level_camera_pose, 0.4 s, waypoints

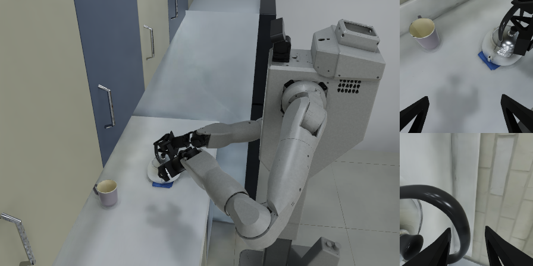R -204 1147 1559, -93 33 13, -34 -94 0, 41. L -133 1077 1300, -50 71 50, 71 0 71, 88. Base. Camera 1325, 0 56 83, 100 0 0
R449787640407533513466406500041 L467769575450571550571500571088 B500500500

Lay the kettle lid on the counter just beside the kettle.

R456785639408537510466408519042 L467769575450571550571500571090
